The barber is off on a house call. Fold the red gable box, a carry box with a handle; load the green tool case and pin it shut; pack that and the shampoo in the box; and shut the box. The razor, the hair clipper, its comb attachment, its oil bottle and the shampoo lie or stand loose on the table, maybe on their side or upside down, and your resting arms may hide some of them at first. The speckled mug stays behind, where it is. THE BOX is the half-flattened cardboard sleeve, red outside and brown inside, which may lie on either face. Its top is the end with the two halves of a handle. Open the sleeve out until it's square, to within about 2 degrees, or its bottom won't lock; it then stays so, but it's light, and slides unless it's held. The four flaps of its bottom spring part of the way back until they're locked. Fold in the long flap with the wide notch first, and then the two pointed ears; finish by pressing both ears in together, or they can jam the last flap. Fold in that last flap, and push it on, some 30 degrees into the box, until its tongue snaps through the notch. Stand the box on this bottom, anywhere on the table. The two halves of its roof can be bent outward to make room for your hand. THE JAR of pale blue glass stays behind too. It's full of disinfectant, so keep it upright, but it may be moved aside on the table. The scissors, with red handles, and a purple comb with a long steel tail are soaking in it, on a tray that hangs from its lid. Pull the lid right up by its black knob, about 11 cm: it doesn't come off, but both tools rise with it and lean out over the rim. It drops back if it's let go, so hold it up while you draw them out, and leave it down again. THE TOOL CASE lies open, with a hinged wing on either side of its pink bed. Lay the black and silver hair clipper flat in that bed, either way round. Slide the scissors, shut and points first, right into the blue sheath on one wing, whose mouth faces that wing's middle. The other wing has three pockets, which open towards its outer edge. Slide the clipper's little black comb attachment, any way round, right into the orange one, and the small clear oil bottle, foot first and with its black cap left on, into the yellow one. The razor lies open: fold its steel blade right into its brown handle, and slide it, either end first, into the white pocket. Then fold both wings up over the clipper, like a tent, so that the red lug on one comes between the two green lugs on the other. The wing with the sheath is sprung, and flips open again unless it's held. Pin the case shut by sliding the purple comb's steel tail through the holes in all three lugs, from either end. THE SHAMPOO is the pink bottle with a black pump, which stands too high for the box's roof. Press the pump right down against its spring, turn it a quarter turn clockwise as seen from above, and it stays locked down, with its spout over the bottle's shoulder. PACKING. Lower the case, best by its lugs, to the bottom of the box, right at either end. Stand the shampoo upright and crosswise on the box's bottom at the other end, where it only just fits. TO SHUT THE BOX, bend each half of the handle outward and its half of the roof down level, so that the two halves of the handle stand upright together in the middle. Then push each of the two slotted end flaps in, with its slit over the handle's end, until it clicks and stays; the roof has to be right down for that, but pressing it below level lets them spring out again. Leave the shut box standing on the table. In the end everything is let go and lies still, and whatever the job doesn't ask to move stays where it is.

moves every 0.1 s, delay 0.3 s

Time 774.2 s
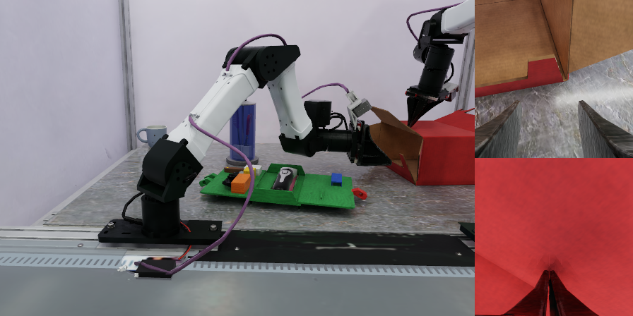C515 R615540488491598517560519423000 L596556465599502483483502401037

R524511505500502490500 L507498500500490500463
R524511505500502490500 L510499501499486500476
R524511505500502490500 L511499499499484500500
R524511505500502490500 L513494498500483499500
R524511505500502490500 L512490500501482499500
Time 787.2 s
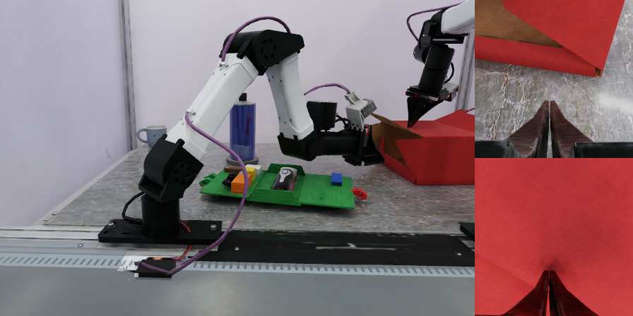C515 R615540488491598517561519423000 L590554469597504524524501403000

R523511504500502490500 L493488526
R523511504500502490500 L500488531499500501500
R523511505500502490500 L507494531497500502500
R523511504500502490500 L511506528495500505500
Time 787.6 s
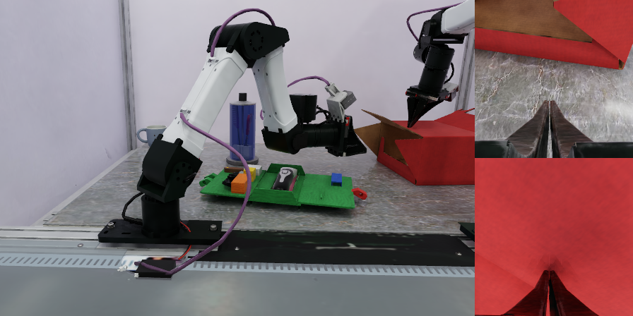C515 R615540488491598517561519423000 L582549476597501525525503403000

R523511504500502490500 L520514519493500506500
R523511504500502490500 L528514511492501506500
R523511504500502490500 L521513502492501506500
R523511504500502490500 L513513497493501505500
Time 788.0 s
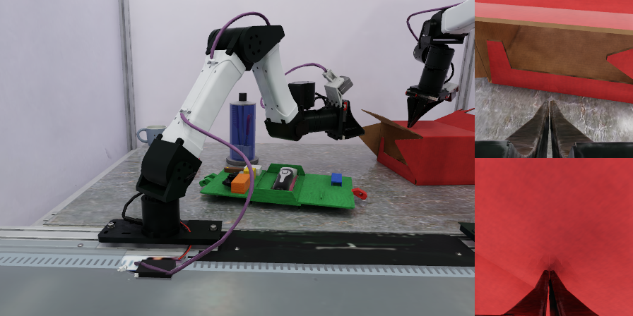C515 R615540488491598517561519423000 L586542487596496526527506404000

R523511504500502490500 L507509492493500505500
R523511504500502490500 L506501494494500505500
R523511504500502490500 L506493495495500504500
R523511504500502490500 L507484496496500503500
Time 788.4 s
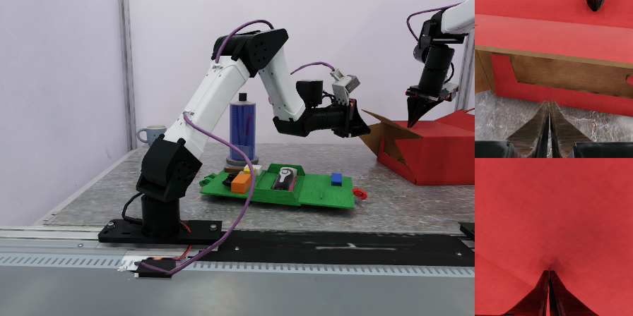C515 R615540488491598517561519423000 L591542490597499525526504403000

R523511504500502490500 L508478495497499502500
R523511504500502490500 L508472495497499502500
R523511504500502490500 L510467494
R523511504500502490500 L511461494
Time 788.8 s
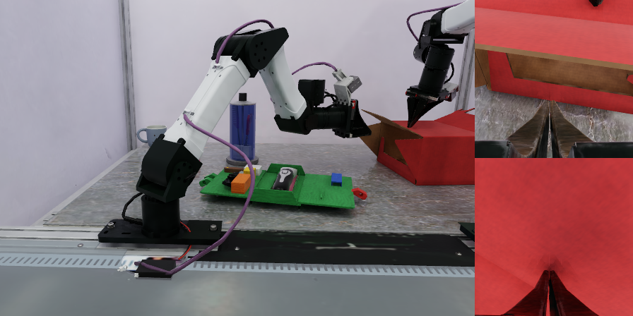C515 R615540488491598517561519423000 L592543490597502525525502403000

R523511504500502490500 L508464495
R523511504500502490500 L505471494
R523511504500502490500 L502479493
R523511504500502490500 L501484493
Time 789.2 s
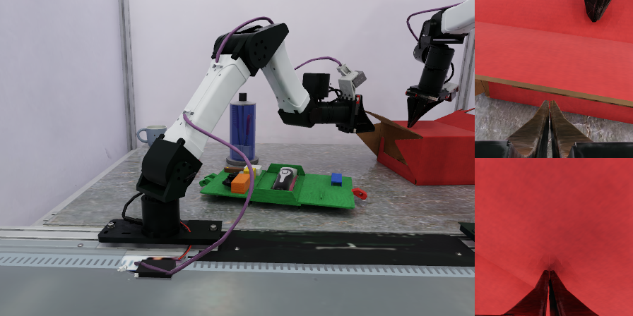C515 R615540488491598517561519423000 L594538491597503525525501403000

R523511504500502490500 L501483493
R523511504500502490500 L501482494
R523511504500502490500 L502483494
R523511504500502490500 L501487495
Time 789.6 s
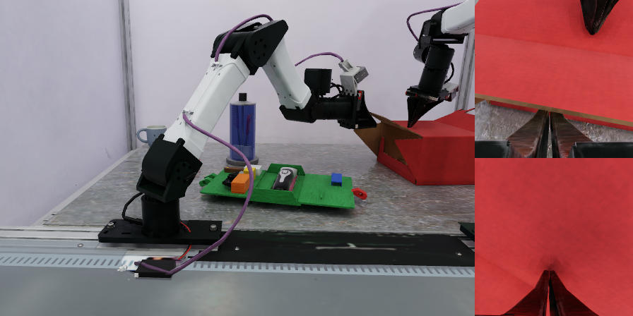C515 R615540488491598517561519423000 L594538491597504526526501403000

R523511504500502490500 L501494497
R523511504500502490500
R523511504500502490500 L500505500
R523511504500502490500 L500505500
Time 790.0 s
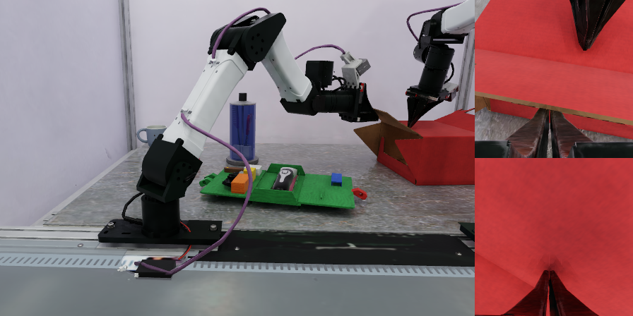C515 R615540488491598517561519423000 L595532489596503526526501404000

R523511504500502490500 L500505500
R523511504500502490500 L500505500
R523511504500502490500 L500505500
R523511504500502490500 L500505500
R523511504500502490500 L500505500
R523511504500502490500 L500505500
R523511504500502490500 L500505500
R523511504500502490500 L500504500
R523511504500502490500 L500504500
R523511504500502490500 L500504500
R523511504500502490500 L500504500
R523511504500502490500 L500504500
R523511504500502490500 L500504500
R523511504500502490500 L503498500
R523511504500502490500 L507493500
R523511504500502490500 L511488501
R523511504500502490500 L514481502
R523511504500502490500 L501488503
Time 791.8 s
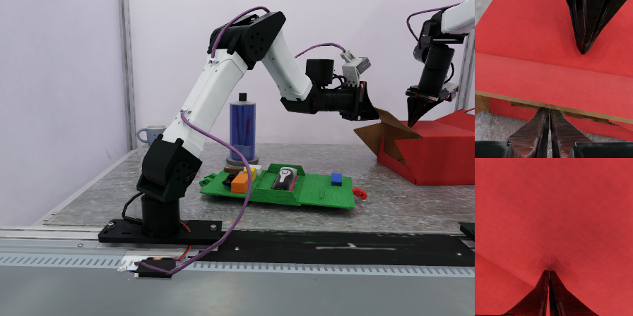C515 R615540488491598517561519423000 L595532489596504526526501403000

R523511504500502490500 L487500504
R523511504500502490500 L476512508
R523511504500502490500 L470516512501498499500
R523511504500502490500 L469510521503496497500
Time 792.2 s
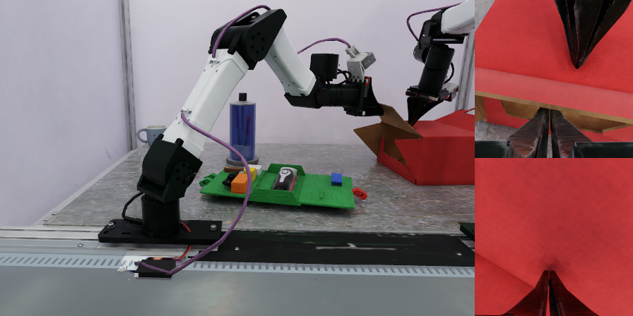C515 R615540488491598517561519423000 L597529489597504526526501403000

R523511504500502490500 L472505527505495496500
R523511504500502490500 L476506527505495496500
R523511504500502490500 L479514526503496497500
R523511504500502490500 L481523528501496499500
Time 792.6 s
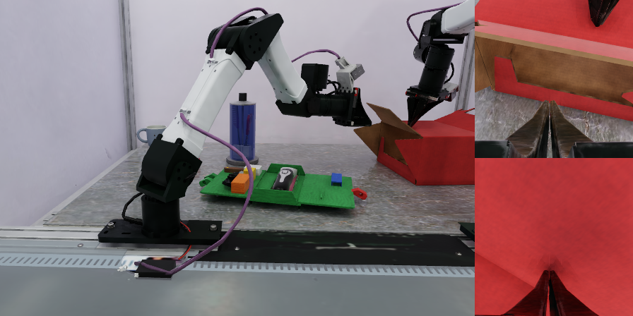C515 R615540488491598517561519423000 L589536493595506530530499405000

R523511504500502490500 L482526530500496500500
R523511504500502490500 L486521534501495500500
R523511504500502490500 L491510538503495498500
R523511504500502490500 L496502541505495497500
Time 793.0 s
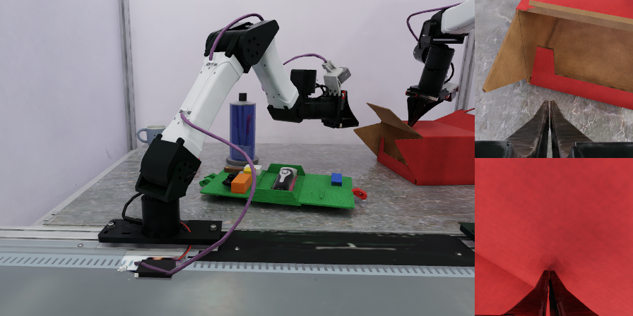C515 R615540488491598517561519423000 L584540500594505534534500406000

R523511504500502490500 L497501542504495497500
R523511504500502490500 L497505542503495498500
R523511504500502490500 L495510542501495499500
R523511504500502490500 L500510531500496500500
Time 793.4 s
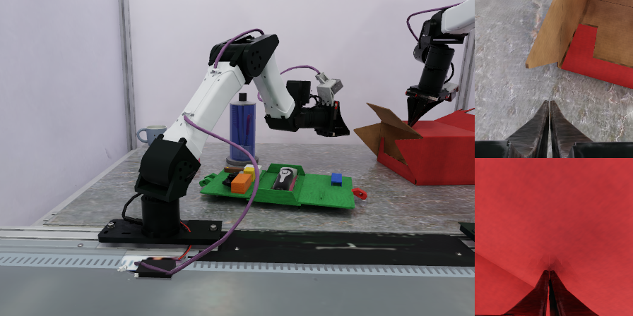C515 R615540488491598517561519423000 L582546511592504539539500408000

R523511504500502490500 L505509520
R523511504500502490500 L510506511499499501500
R523511504500502490500 L513502509
R523511504500502490500 L517501506500501501500
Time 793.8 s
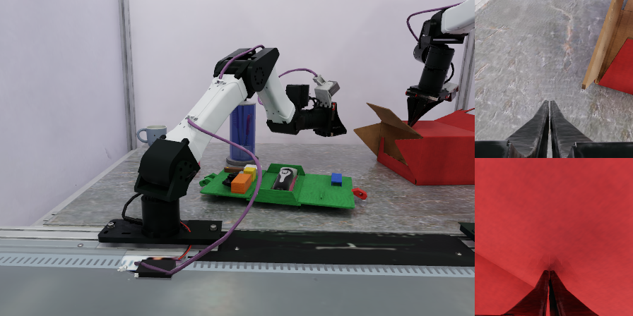C515 R615540488491598517561519423000 L583549520591503542542501409000

R523511504500502490500 L519503503
R523511504500502490500 L519506502499502501500
R523511504500502490500 L515507503
R523511504500502490500 L512507504
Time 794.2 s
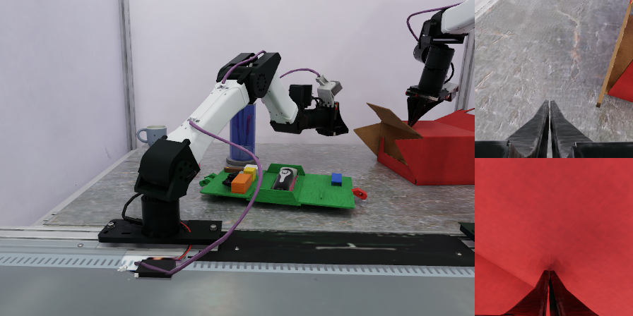C515 R615540488491598517561519423000 L587548522591502541541502409000

R523511504500502490500 L507506504
R523511504500502490500 L507504504
R523511504500502490500 L508503503500500501500
R523511504500502490500 L510502504
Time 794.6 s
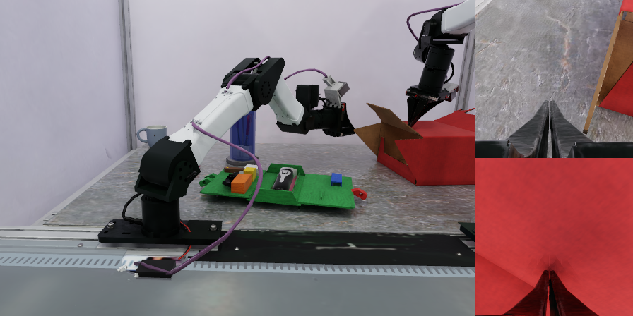C515 R615540488491598517561519423000 L591549522592503540540501408000

R523511504500502490500 L510504503500501500500
R523511504500502490500 L507505502
R523511504500502490500 L503505502
R523511504500502490500 L501505502
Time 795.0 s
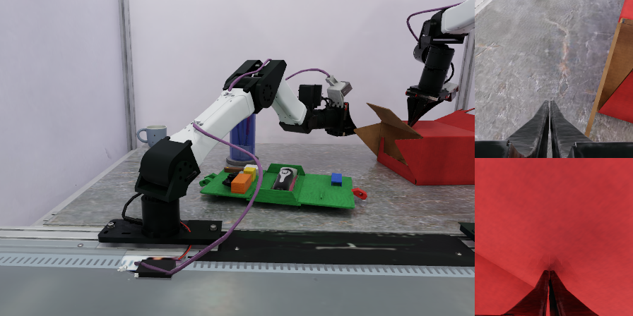C515 R615540488491598517561519423000 L594548522592502539539501408000

R523511504500502490500 L501502502
R523511504500502490500 L501502502
R523511505500502490500 L501502502
R523511504500502490500 L500502502
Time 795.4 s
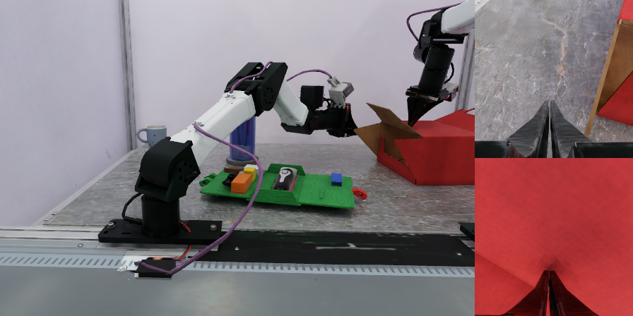C515 R615540488491598517561519423000 L594549522592503539539501408000

R523511504500502490500 L500501501
R523511504500502490500
R523511504500502490500
R523511504500502490500
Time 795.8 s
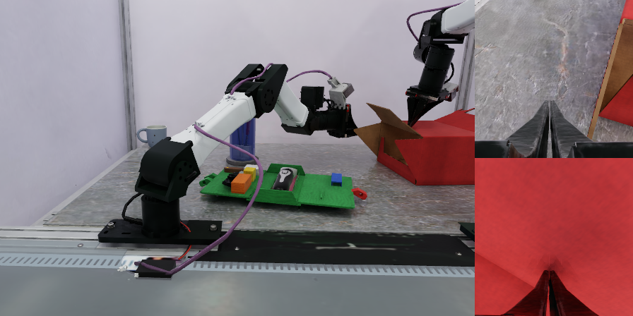C515 R615540488491598517561519423000 L595550523592503539539501408000

R523511504500502490500
R523511504500502490500
R523511504500502490500 L501498498
R523511504500502490500 L503498496
R523511504500502490500 L504497494500501500500
R523511504500502490500 L505496492
R523511504500502490500 L506496491500502500500
R523511504500502490500 L506495490
R523511504500502490500 L504495489
R523511504500502490500 L503496487
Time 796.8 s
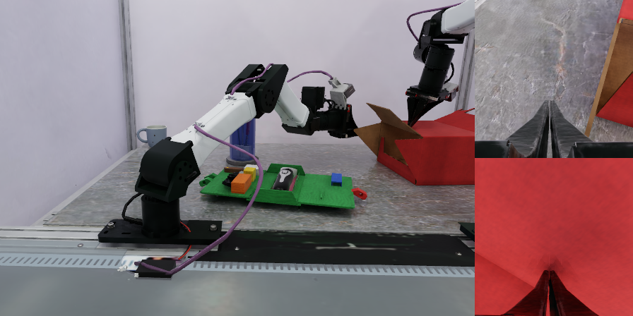C515 R615540488491598517561519423000 L596550522592503538538501408000

R523511504500502490500 L502496485
R523511504500502490500 L501491485
R523511504500502490500 L502480486503502498500
R523511504500502490500 L502470488505502497500
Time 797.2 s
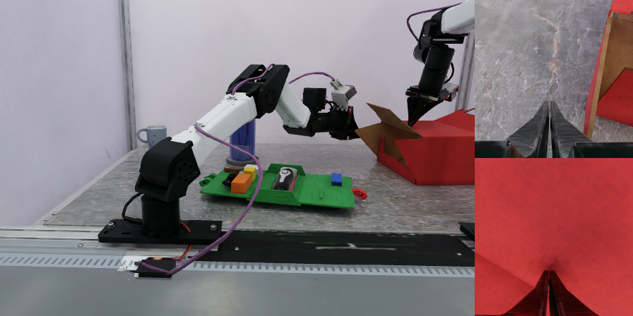C515 R615540488491598517561519423000 L596554520593506537537499407000

R523511504500502490500 L503463488506502496500
R523511504500502490500 L504460488507503495500
R523511504500502490500 L504460488507503495500
R523511504500502490500 L505462488507504495500
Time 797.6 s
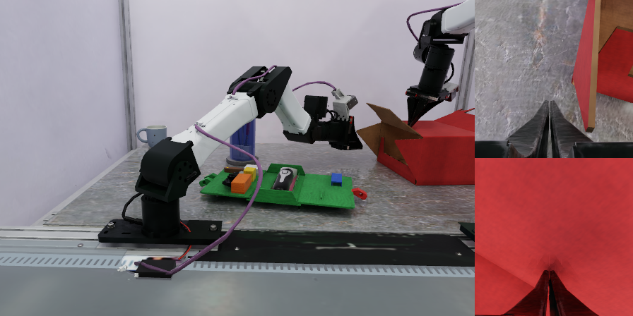C515 R615540488491598517561519423000 L596559517593510536537497407000

R523511504500502490500 L506462487507504495500
R523511504500502490500 L507463486507505495500
R523511504500502490500 L508463485507505495500
R523511504500502490500 L508463484507505495500
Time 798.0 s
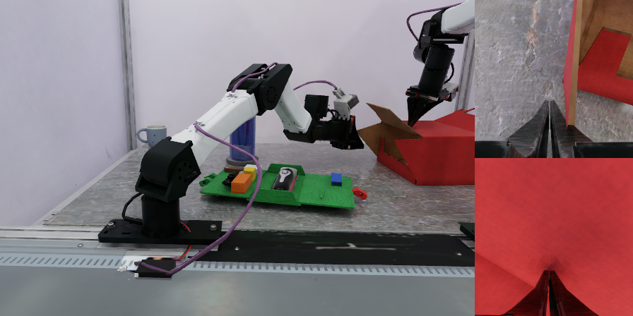C515 R615540488491598517561519423000 L596559515593510535536497407000

R523511504500502490500 L509463485507505495500
R523511504500502490500 L509463485506505495500
R523511504500502490500 L509464487506505495500
R523511504500502490500 L511464486507506495500
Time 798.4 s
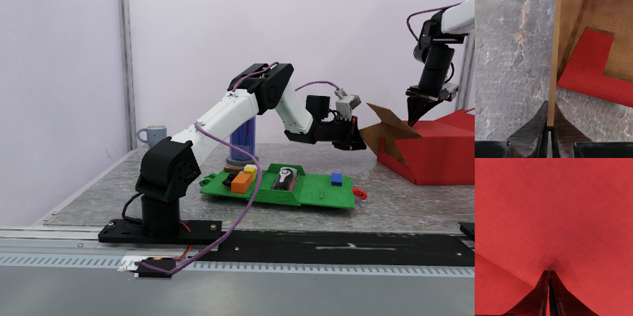C515 R615540488491598517561519423000 L597559513594509533534497406000

R523511504500502490500 L513464484507507495500
R523511504500502490500 L515464482507507495500
R523511504500502490500 L516464482507507495500
R523511504500502490500 L518465481507507495500
R523511504500502490500 L520465481507507495500
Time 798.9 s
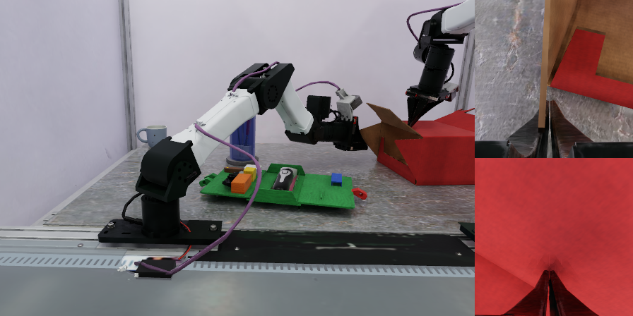C515 R615540488491598517561519423000 L598559512594509532532497405000

R523511504500502490500 L521465482507506495500
R522511504500502491500 L520465484507505495500
R522511503499502491500 L520465487507505495500
R521511502499502491500 L519464490507504495500
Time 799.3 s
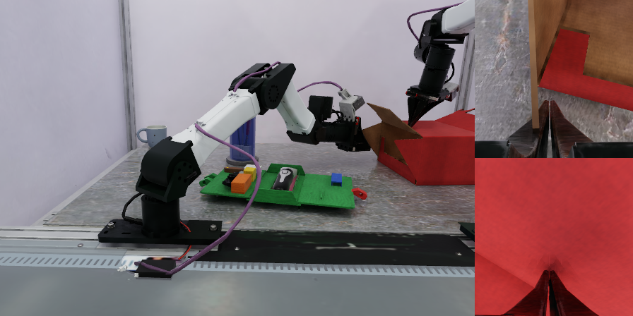C515 R616540488491598518561520423000 L600559509595510530530496405000

R521511501498502491500 L519464493507503495500
R520511500498502491500 L515465495508502494500
R520511497497502492500 L512466498508502494500
R519511495496502492500 L509468499508501494500
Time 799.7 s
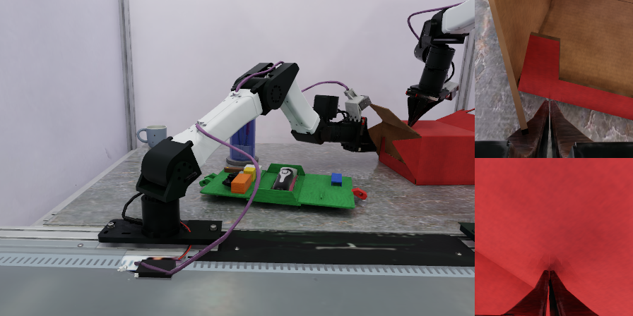C515 R616540490492597521561521423000 L604558506596511527527496404000

R519511495496502492500 L507469501508501494500
R519511494495502492500 L505470502508501494500
R519511494495502492500 L506470502508501494500
R519511494495502492500 L505470502508501494500
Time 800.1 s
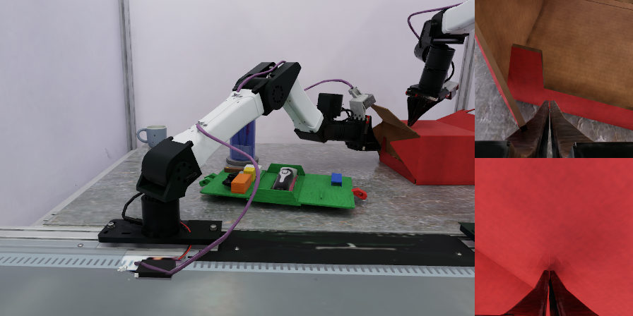C515 R617540491492597522561522424000 L605558504596511526526496404000

R518511494495502492500 L505472502507501494500
R518511492495502492500 L503477501506500495500
R517511491494502493500 L501480502505500496500
R517511490494502493500 L500485503504499497500
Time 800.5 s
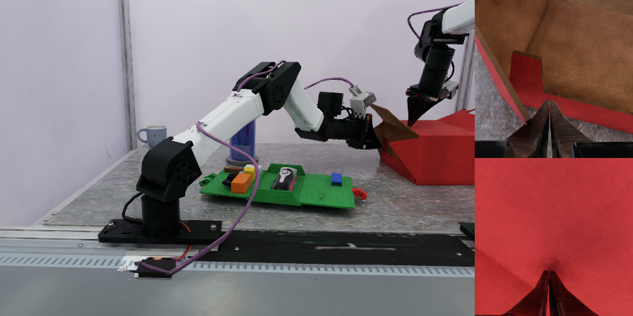C515 R617540492493597523561522424000 L606556504596509525526497403000

R516511489493502493500 L498489503
R516510488493502494500 L498491503
R516510487493502494500 L498493503
R515510487493502494500 L498495502
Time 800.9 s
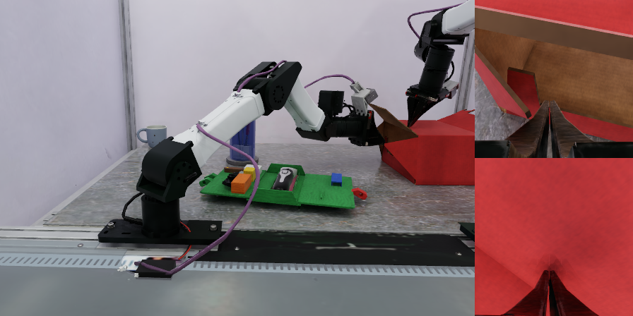C515 R617540493494597524561523424000 L607552504597505524524500403000

R515510487492502494500 L498496502
R515510487492502494500 L498496502
R515510487492502494500 L498496502
R515510487493502494500 L498496502
